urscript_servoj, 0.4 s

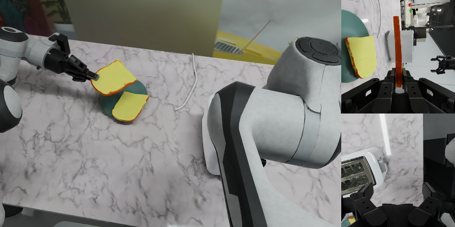R joints 0 -35 -2 -148 3 109 48, 342 -219 309, -7 7 -100, -99 10 8, 85. L joints 27 55 -4 -73 -54 72 4, 605 262 158, -20 -96 -21, -7 -20 98, 11. Camera 67 -81 931, 49 7 -87, 15 -99 0
servoj([-0.0087, -0.6096, -0.0307, -2.5830, 0.0555, 1.9020, 0.8458]) # right
rq_move(0) # right
servoj([0.4797, 0.9659, -0.0628, -1.2727, -0.9356, 1.2483, 0.0704]) # left
rq_move(223) # left

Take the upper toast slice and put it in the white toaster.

servoj([-0.0132, -0.3931, -0.0641, -2.3730, 0.1426, 1.7606, 0.9274]) # right
servoj([0.4664, 0.8676, -0.1223, -1.4264, -0.9447, 1.2158, 0.1831]) # left
rq_move(255) # left
